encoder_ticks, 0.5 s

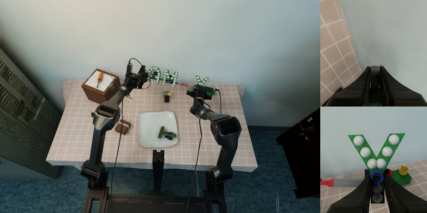R joints 17 108 -56 51 -39 -33, 501 -249 162, 93 -21 -31, -23 -97 -2, 20. L joints -17 131 -111 -1 21 -93, 609 90 149, 75 -24 -62, 59 -17 79, 12. Camera -190 -1 1019, 54 -1 -84, 1 -100 2
2247,3277,1413,2623,1606,1677,20,1852,3534,781,2041,2286,989,12

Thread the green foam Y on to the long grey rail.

2237,3271,1421,2628,1602,1677,19,1859,3533,782,2026,2283,1006,0
